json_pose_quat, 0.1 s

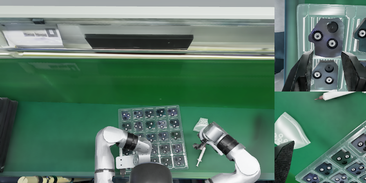R 228 -231 88, 0 0 -100, -75 67 0, 82. L 127 69 29, -2 24 -97, 99 10 0, 32. Camera 56 31 1057, 37 2 -93, 2 -100 -1
{"right": {"position": [0.228, -0.231, 0.088], "rotation": [0.001, -0.409, 0.913, -0.001], "gripper": 0.082}, "left": {"position": [0.127, 0.069, 0.029], "rotation": [0.090, -0.664, -0.738, -0.084], "gripper": 0.032}}

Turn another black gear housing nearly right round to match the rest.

{"left": {"position": [0.126, 0.071, 0.025], "rotation": [0.091, -0.662, -0.739, -0.086], "gripper": 0.027}}
